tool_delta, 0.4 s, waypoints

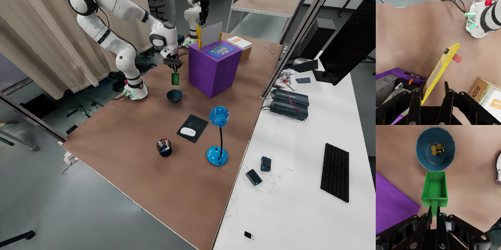R -109 656 1047, 2 98 20, -100 1 8, 13. L 139 464 1502, 0 100 0, 51 0 86, 45. Camera 861, -1 81 59, 100 1 0

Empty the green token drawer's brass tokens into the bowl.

R506500501503501498487 L500500500500500501499
